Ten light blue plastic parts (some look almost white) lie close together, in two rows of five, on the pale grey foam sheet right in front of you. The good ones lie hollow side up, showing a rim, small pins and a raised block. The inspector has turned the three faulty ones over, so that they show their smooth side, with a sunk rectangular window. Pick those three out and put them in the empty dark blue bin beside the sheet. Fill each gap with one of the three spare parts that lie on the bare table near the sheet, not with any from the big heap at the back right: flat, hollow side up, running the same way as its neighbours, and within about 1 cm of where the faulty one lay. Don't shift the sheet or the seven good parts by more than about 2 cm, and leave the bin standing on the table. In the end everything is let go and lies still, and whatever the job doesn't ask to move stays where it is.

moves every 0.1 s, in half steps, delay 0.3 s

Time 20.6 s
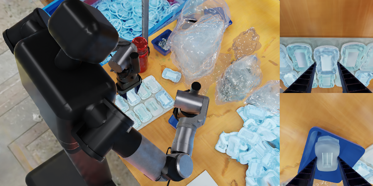C563 R551861395503599510404500529050e526782323 L491862427505600492582500557052e427791464

R497502503500500500511 L497502499501502502511
R497500503500498500508 L497500499501500502508
R497500503
hold
hold
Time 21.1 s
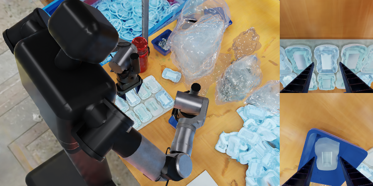C563 R551862395503599510404500530060e526783323 L490863427505600493582500557062e427791464

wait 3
R500484500 L500490500
R499470498 L500482500
R498446501500496500500 L496466508499502498517
R493432505500490500500 L491454516499504498517
R459454529497466499490 L474450530499506498510
R425484545496446499490 L463450540501510497500
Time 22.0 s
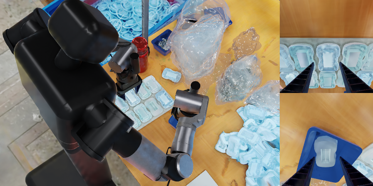C563 R550857395502600509404500528060e527782324 L489860427504600492583501556069e426789466

R412508552494440502494 L451458549501510497500e455456558
R425516545494440500500 L449462548499512498500e450450558
R428524542491440499500 L445468555500512500500
R427526540491442499500 L446472551499510498500
R433526538493452498500 L453486546499506498500
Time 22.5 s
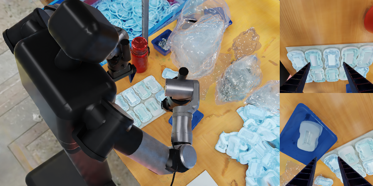C563 R536852404500600506401500490051e529780331 L480850435504600492587501550079e419783475

R442526533495460498500 L460496537499506498500
R461520522497474499500 L475502526
R477514514497486499500 L484504514
R493508505 L496502506
R496502501
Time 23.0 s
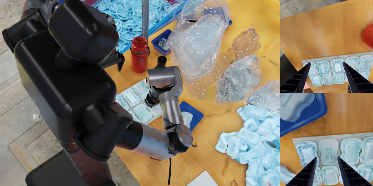C563 R518859415499600500416500446051e527782346 L467846447504600491591500542079e404774483

R503502497 L503498503
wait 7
R502512499
R502520499
R497516499501498502500
R494514502
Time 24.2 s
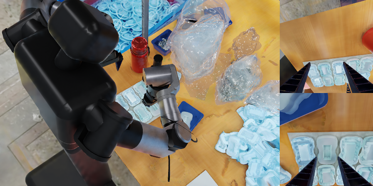C563 R518860415500600500417500444051e526783348 L466846448504599491591500543079e402773483

R496514501
R496516499
R496512501
R496512499
R496512501
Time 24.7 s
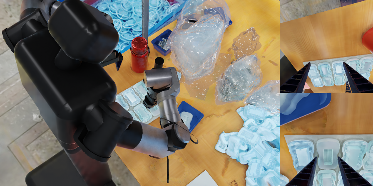C563 R518864415500600500418500443051e526784348 L466846448504599491591500543079e402773483

R496508501500500500485
R496502501500500500485
R496500501500500500487
R496500501500500500487
R496502501500500500487
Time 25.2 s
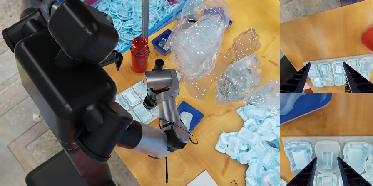C563 R518866415500600500418500443050e525784348 L466846448504599491591500543079e402773483

R496502501
R496500501
R496500501
R496500501
R496500501
R496502501
R496502501
R496500501
R496500501
R496500501
R496486501
R496472501
R506448500503510501490
R517432494502522499490
R546442480502540499490
R565456469503554501490
R573474455500562500490
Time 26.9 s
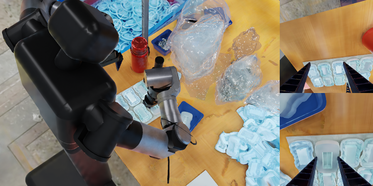C563 R519858413500600499413500451050e527783345 L466846448504599491591500543079e402773483

R566482460500562500490
R568488459500560500490
R573490460502560499490e511484460
R566498460500552500490e512482466
R561504464500542500490
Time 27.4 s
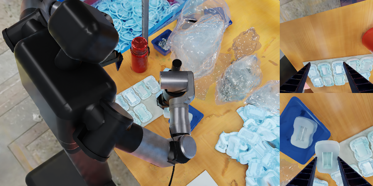C563 R537851404500600500400500502050e530780335 L466846448504599491591500543079e402773483

R540508475501528502490
R526510483501516502490
R511506494501508502490
R504502499
hold
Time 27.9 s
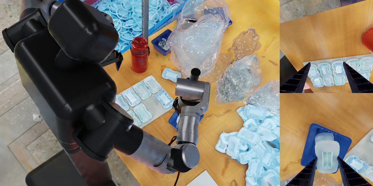C563 R550852396500600500406500534050e531778329 L466846448504599491591500543079e402773483

R499498503
R497498503
R497498503
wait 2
R499508503
R501518502
R502516499
R499516498
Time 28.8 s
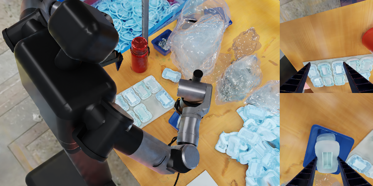C563 R551852395500600500407500536050e531778329 L466846448504599491591500543079e402773483

R499516498
R499518496
R501514496
R501514496
R501516497
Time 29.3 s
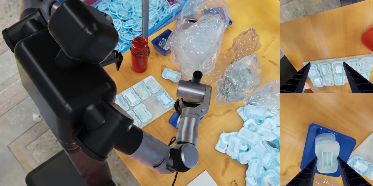C563 R551856396500600500407500536050e530779330 L466846448504599491591500543079e402773483

R499510496500500500514
R499504496500500500511
R501502497499500498508
hold
hold
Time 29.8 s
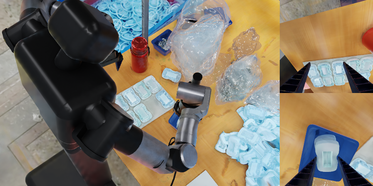C563 R551858396499600500407499536060e530780330 L466846448504599491591500543079e402773483

hold
R499488498
R501476497
R496458514504502499500
R493446530509502497500
R482472570520504491540
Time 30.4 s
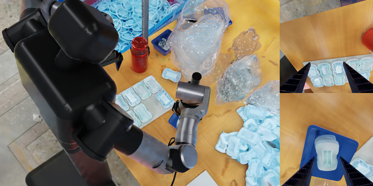C563 R551856396500600500407500536060e530780330 L466846448504599491591500543079e402773483

R473502598528508488540
R459520614530508489529
R467522611531508487510
R469524610530508488500
R472528607528510488500
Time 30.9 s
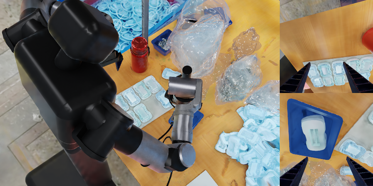C563 R547851411508599515409501541097e527782333 L466846448504599491591500543079e402773483

R476526608521510488500e441538563
R475526604514510493500e444528577
R481522591508508497500
R492518575502506499500
R498512547
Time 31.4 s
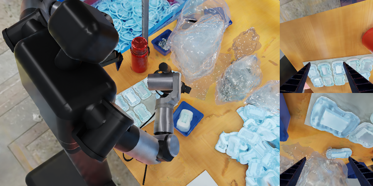C563 R540857444522589539413500550103e516791346 L466846448504599491591500543079e402773483

R499508528
R504504511e512488517
R500500506e513490508
R504500499
hold
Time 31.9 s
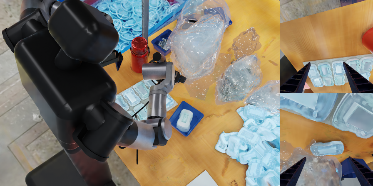C563 R538859455523589539415499552103e512791358 L466846448504599491591500543079e402773483

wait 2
R506508504
R510516509
R505520509
R502518506
R499512503e515488507
